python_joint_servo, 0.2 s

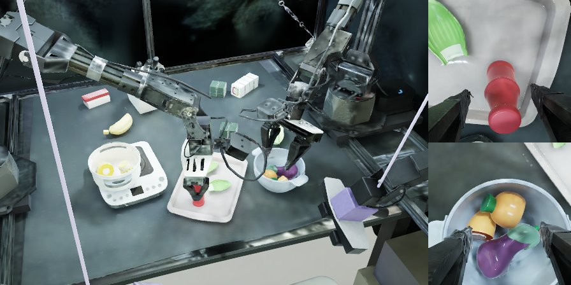R joints 30 -9 48 -5 23 13, -167 -174 73, -21 40 -89, 92 39 -5, 55. L joints -21 30 -6 0 62 -2, -175 20 49, -3 -6 -100, -94 34 1, 48. Camera -857 203 744, 74 -24 -62, -31 -95 0
right.servo_j([0.521, -0.163, 0.845, -0.095, 0.401, 0.234])
right.gripper.move(0.055)
left.servo_j([-0.368, 0.528, -0.109, 0.002, 1.084, -0.042])
left.gripper.move(0.048)

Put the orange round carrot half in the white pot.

right.servo_j([0.524, -0.103, 0.842, -0.118, 0.344, 0.259])
right.gripper.move(0.054)
left.servo_j([-0.368, 0.489, -0.147, 0.000, 1.158, -0.041])
